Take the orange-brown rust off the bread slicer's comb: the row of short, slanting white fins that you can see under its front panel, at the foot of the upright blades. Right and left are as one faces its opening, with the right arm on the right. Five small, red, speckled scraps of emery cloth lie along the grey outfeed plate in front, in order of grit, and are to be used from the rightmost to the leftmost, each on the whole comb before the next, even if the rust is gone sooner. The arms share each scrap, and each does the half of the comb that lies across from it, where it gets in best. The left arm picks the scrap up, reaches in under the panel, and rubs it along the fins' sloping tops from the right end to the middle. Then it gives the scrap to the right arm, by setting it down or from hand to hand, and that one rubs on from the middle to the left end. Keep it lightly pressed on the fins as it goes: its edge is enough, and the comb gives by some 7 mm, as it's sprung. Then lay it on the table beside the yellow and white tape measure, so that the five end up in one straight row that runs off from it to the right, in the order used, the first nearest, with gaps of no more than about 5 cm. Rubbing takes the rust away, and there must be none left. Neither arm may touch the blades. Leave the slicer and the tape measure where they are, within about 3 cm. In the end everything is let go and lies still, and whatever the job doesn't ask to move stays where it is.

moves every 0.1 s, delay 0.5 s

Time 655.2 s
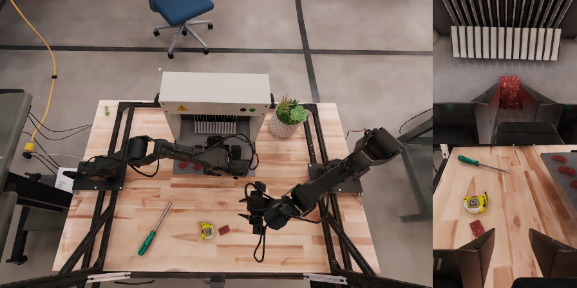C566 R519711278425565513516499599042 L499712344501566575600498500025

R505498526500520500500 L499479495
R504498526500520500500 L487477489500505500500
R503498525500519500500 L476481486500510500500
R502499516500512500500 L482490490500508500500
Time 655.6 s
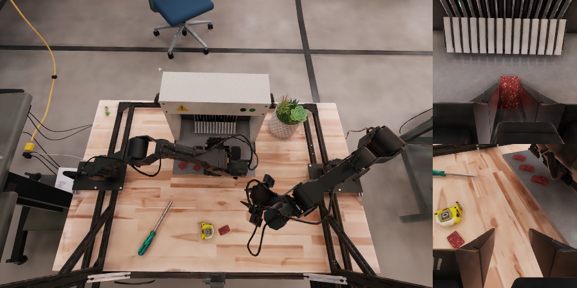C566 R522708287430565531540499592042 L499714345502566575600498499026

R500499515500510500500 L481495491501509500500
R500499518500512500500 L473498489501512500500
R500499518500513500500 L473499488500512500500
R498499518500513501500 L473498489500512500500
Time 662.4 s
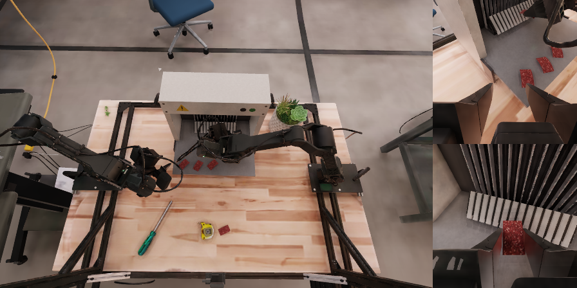C566 R495707355479561576596500526025 L449701323552566554573498432042

R479500500500497500490
R476499500500497499490
R477499501500497500490
R477499500500496500490
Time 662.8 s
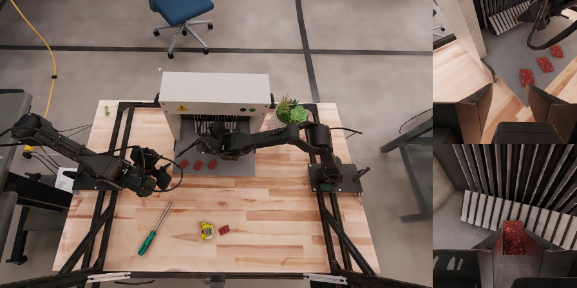C566 R495711358479561576596500527025 L449701323552566554573498432042

R477500500500496500490
R476500501500497500490
R477500501500497499490
R482500500
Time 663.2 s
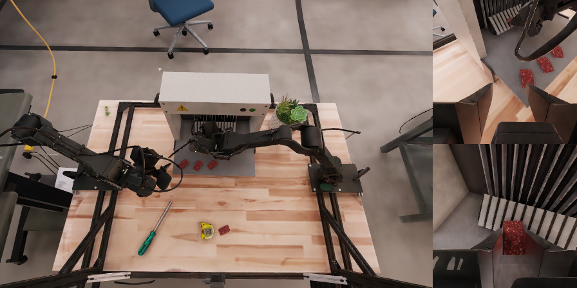C566 R486711358476561575595500530025 L449701323552566554573498432042

R487500500499498500490
R493498497
R497495494
R500488482500496500490
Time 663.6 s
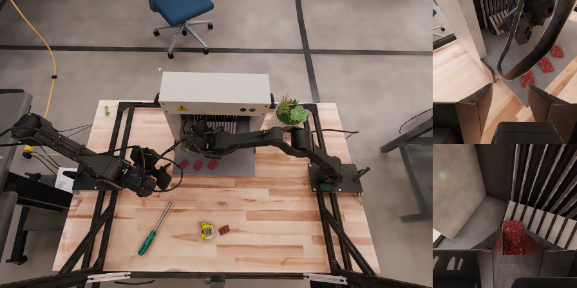C566 R476711358472561574594500535025 L449701323552566554573498432042

R502484472500492500490
R502489478500493500490
R507496478500491499490
R513501473500488499490
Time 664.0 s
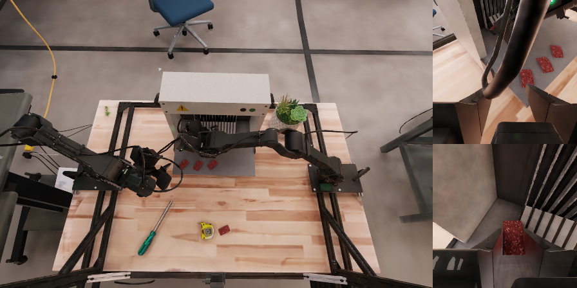C566 R472710358471562573593500537025 L449701323552566554573498432042

R512501473500488499490
R512501472501487500490
R515503471500486500490
R513504474500487500490
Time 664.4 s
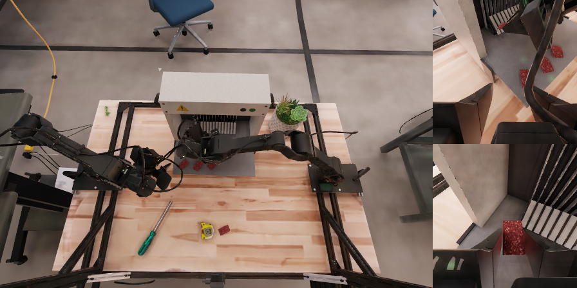C566 R472705349465562570590500544025 L449701323552566554573498432042

R513504473500487499490
R516503471500486500490
R514504473500487500490
R514503473501487499490
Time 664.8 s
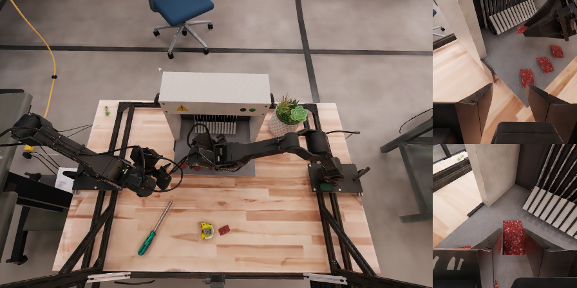C566 R478706338454562563580499560025 L449701323552566554573498432042

R515503471501486499490
R514504473500488500490
R514503472500487500490
R516503470500486499490
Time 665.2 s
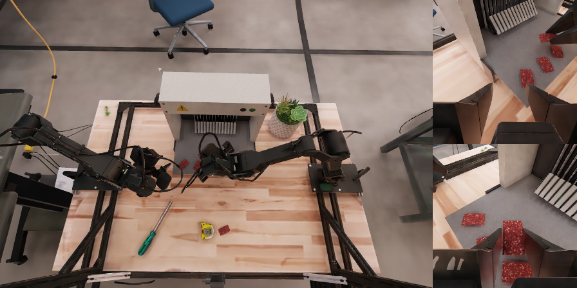C566 R484707326443562553567499574025 L449701323552566554573498432042

R514503473500487499490
R514503473500487500490
R515503471500486500490
R514503473500487500490
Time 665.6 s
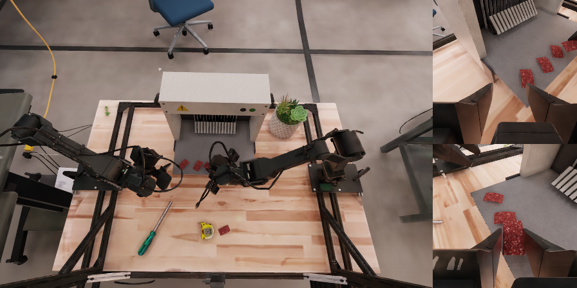C566 R489708316435563543554498584025 L449701323552566554573498432042

R514503473500487500490
R516504470500486500490
R514505473500487499490
R513506475500488499490 L515501500
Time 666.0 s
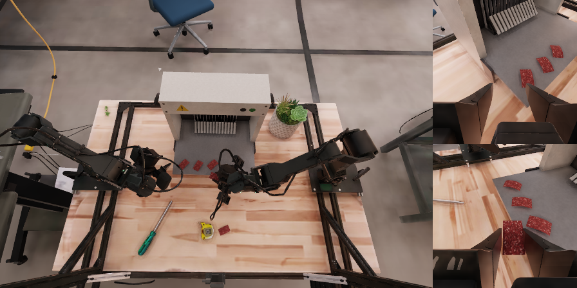C566 R496708304428563529537499593025 L449701323552566554573498432042

R514507475500488500490 L530502500
R514508472500487500490 L537501500
R514511473500486499490 L536502500
R514512473500486500490 L537501500
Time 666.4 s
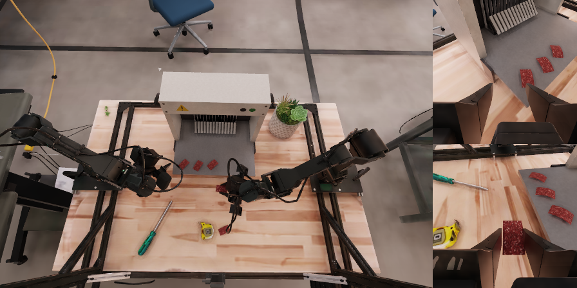C566 R502710292424563515518499598025 L449701323552566554573498432042

R514513473500487500490 L537501500
R514514473500487500490 L537502500
R514516474500487499490 L536503501
R513516476500488499490 L533502501
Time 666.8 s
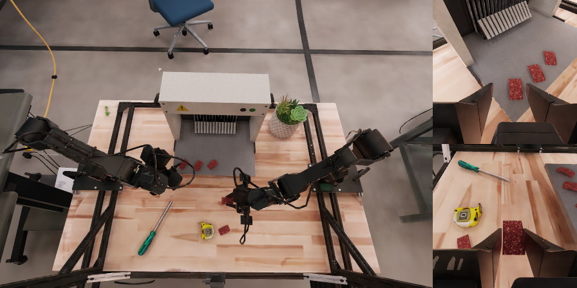C566 R508713282423564502501499600025 L460702323552566554573499432042

R509510484500492500490 L521501500
R507508488500493500490 L517502500
R507508489500494500490 L517503500
R507508487500494500490 L517503500
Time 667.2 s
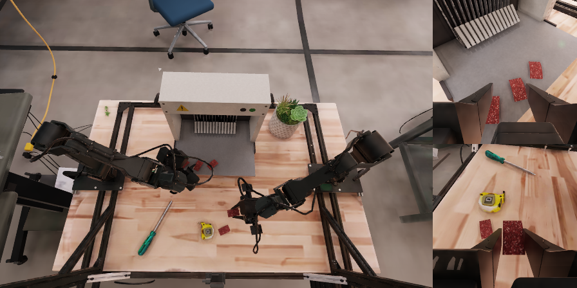C566 R513717272424564489486499599025 L472703322552566554573499432042

R506506489500495500490 L513503500
R504505492500496499490 L511502500
R504505494501496499490 L508502500
R503504495500497500490 L507501500
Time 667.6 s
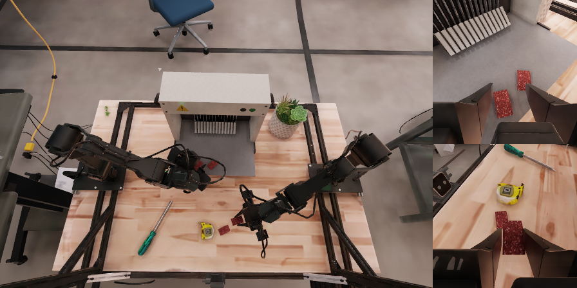C566 R517721266426564480473499596025 L482704322551566554573499432042

R502503496 L506502500
R502502496500498500490 L506501500
R503503496 L506501500
R502503496500498500490 L505500500
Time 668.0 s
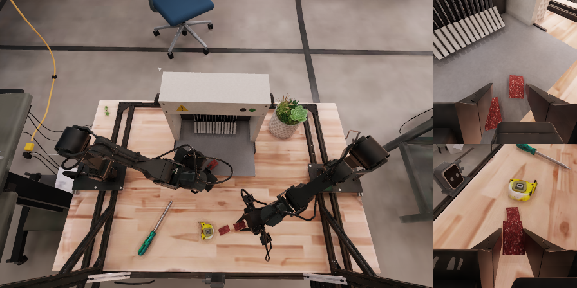C566 R520724261428564474466500594025 L488705322551566554573499432042

R502502496 L504500500
R501501498 L502500500
hold
hold
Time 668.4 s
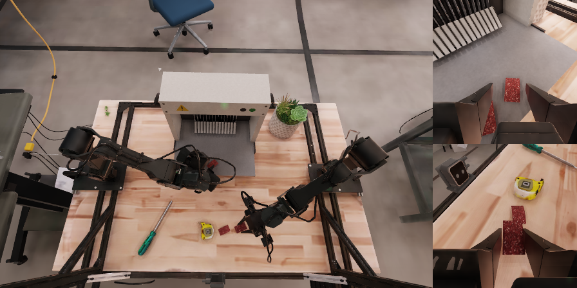C566 R521725259429564472463500593025 L491706322551566554573499432042

hold
R498512498 L503511501500504500500
R495523497 L506521502500507500500
R496522498 L505522503500505500500
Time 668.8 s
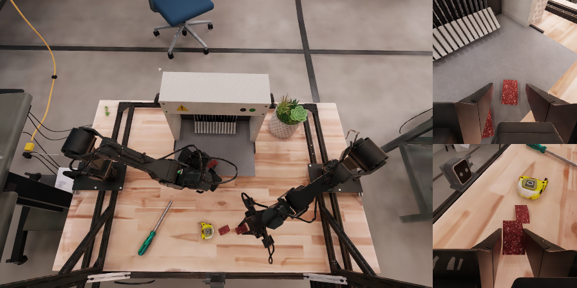C566 R522725258429564471461500592025 L492706322552566554573499432042

R498516499 L504516502
R499511500 L502511501
R500509500 L501509500
R500505501500499500518 L500505500500500500460
R500501501500499500518 L500502500500500500460
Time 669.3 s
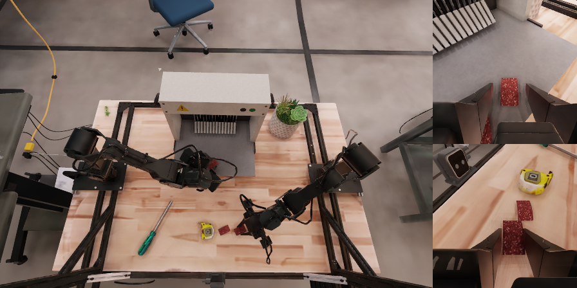C566 R521730258429564471461500592025 L493710323554566552570499429042

R500500500500500500516 L499502500500500501471
L499502500500500501476
L499502500500500501476
L499501500500500500476
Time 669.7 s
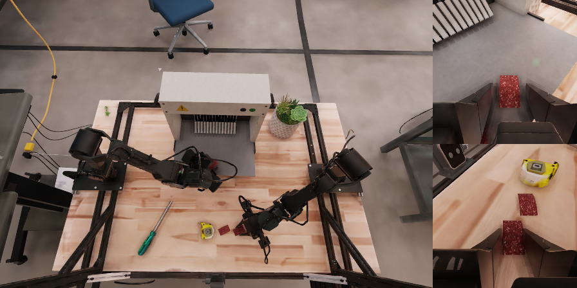C566 R520735257429564471461500592025 L494715323555566551569498428036

hold
R500490500 L499492500
R500480500 L499483501
R504466505500505500500 L505474505500498500490
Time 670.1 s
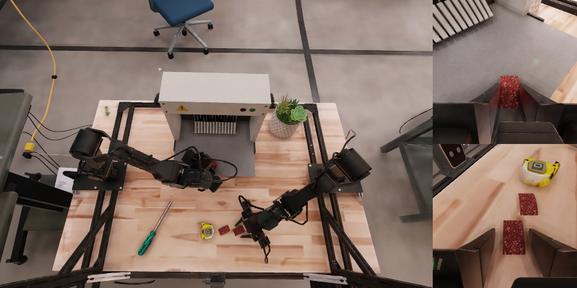C566 R520736257429564470461499592041 L495715323555566551569498428025

R509457509500510500500 L511468511500495498490
R507472506500507500500 L508479509500496498490
R502490502 L503491504
L501497500
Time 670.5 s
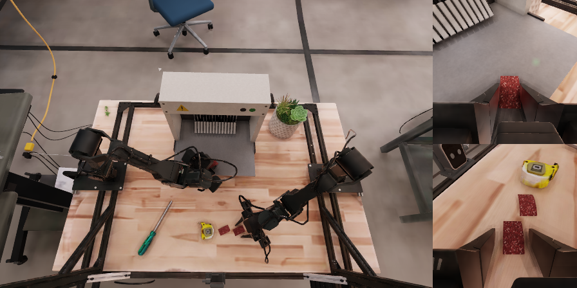C566 R520735258430564470461499592042 L494715323555566551569498428025

L501497500
L501497500
L501497500
L501498500
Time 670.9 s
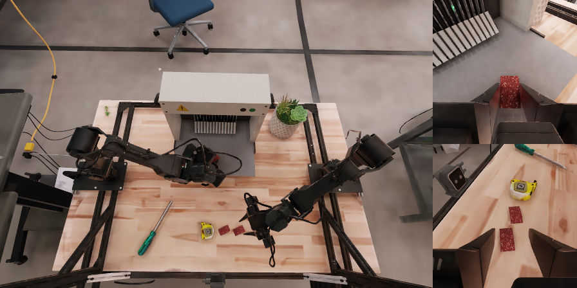C566 R522721260427565477469499595042 L496707326552567553572499431025

L501498500
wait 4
L509498511500495500490
L519496523501490500490
L524495530501487499490
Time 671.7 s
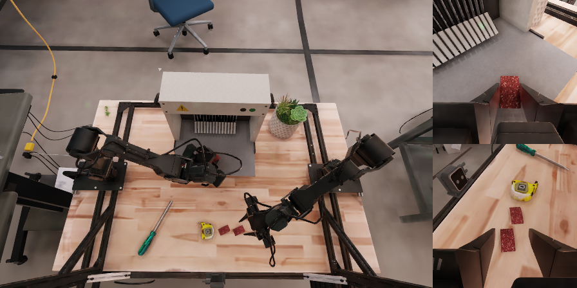C566 R522721260427564476469499595042 L496706326553566553572498431025

L515497518500491499490
L515497518500491499490
L519497524501489500490
L523496530501487500490
L515498519500492500490
L515498518500492499490
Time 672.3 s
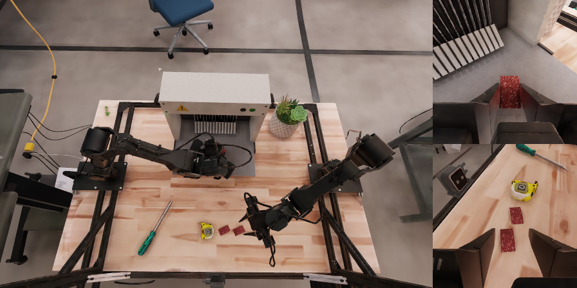C566 R522721260427564476469499595042 L503705334546565560580499440025

L519497522501490499490
L519496525501489499490
L513505523500492500490
L509513520500496500490
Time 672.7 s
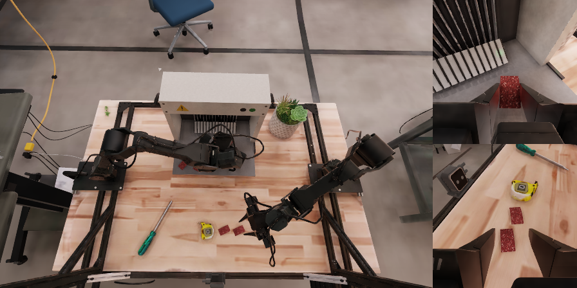C566 R522721260427564476469499595042 L511704343537564567588499453025

L504514516
L501512513
L496507506
L491504502
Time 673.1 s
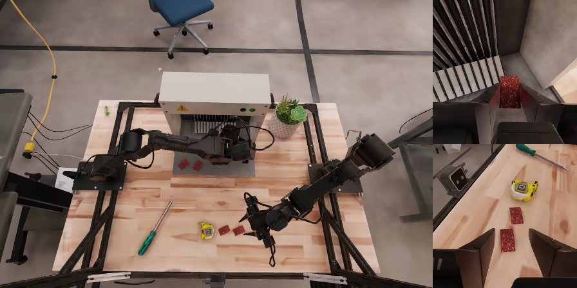C566 R522721260427564476469499595042 L518703351529563572593498464025

L483503501
L478503501
L476502502
L476503501
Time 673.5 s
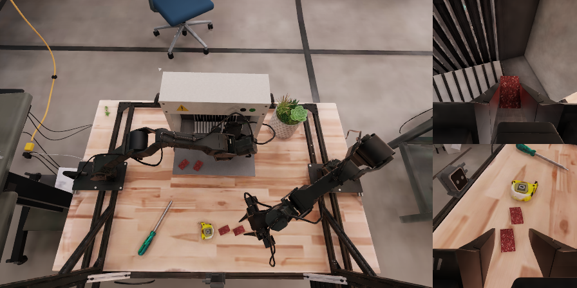C566 R522721260427564476469499595042 L520707357527563573594498467025

L476502502
L475502501
L476502501
L475503501
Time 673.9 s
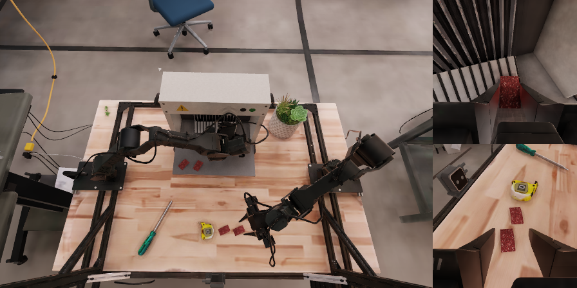C566 R522721260427564476469499595042 L513708357528563572594498466025

L480502501
L486501501
L492498498
L495494495
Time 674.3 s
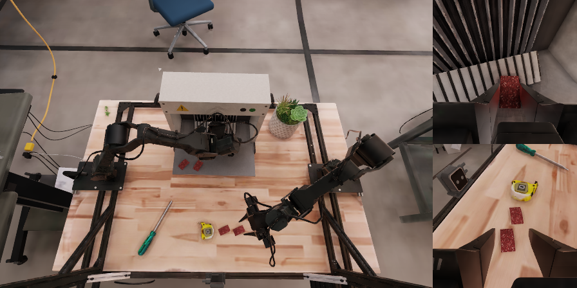C566 R522721260427564476469499595042 L503708358528563572594497466025

L498492484499494501490
L499493476498488501490
R502494510499508500500 L503500475498485500490
R503487521499516500500 L505508480498484500490
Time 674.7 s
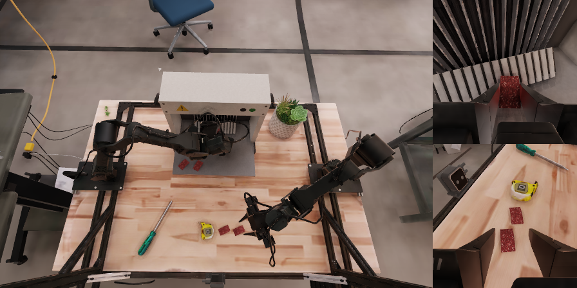C566 R522721260427564476469499595042 L497708358528563572594497466025

R505485527500520499500 L507512484498483500490
R505485526500520499500 L508513485498483501490
R505485526499520500500 L505514491499490500490
R505486526499520500500 L501514497499497500490
